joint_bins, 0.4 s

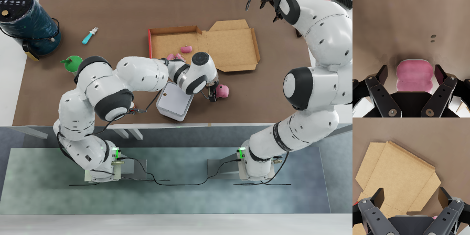R joints 12 2 -14 -100 1 102 55, 578 -413 268, 0 1 -100, -83 -56 0, 88. L joints -51 25 -14 -115 -13 155 -135, 299 -199 14, -4 -33 -94, 99 -11 -1, 86. Camera -156 16 1131, 27 0 -96, -1 -100 0

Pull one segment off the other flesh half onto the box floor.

128 128 128 128 128 128 128 255 128 128 128 127 128 128 128 239
